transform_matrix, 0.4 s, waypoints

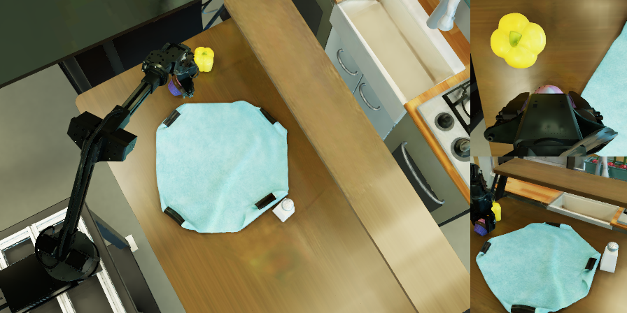R 366 250 30, 1 2 -100, -1 -100 -2, 50. Camera 212 -270 1322, 13 23 -96, 88 -48 0
matrix: 1.000 -0.013 0.013 0.366 -0.013 -1.000 0.021 0.250 0.013 -0.021 -1.000 0.030; gripper: 0.050

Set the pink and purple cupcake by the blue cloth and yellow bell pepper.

matrix: 1.000 -0.014 0.016 0.367 -0.015 -1.000 0.023 0.252 0.015 -0.023 -1.000 0.033; gripper: 0.056
